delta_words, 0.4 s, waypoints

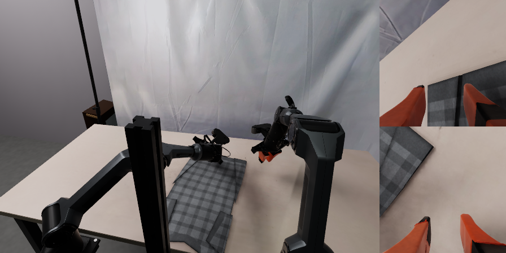R 312 531 679, -7 98 19, 95 1 32, 31. L 76 568 793, -4 54 84, 74 59 -34, 40. Camera 620, 0 49 87, 100 0 0

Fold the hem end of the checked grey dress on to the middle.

R tipaway 0 L right 3 up 15 near 3 tipaway 1 tipright 1 open 1
